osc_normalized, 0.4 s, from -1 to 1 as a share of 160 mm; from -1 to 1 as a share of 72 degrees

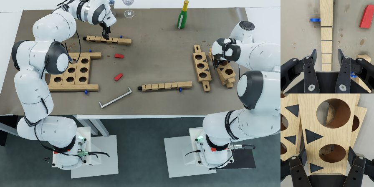R 419 -491 56, 0 1 -100, 34 -94 -1, 75. L 639 198 70, 0 0 -100, -99 11 0, 52. Camera -228 -16 1160, 39 1 -92, -1 -100 -2

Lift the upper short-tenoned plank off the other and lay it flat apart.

[0.138, 0.380, 0.004, 0.001, -0.003, -0.287, 0.20, 0.000, 0.000, 0.000, 0.000, 0.000, 0.000, -0.20]
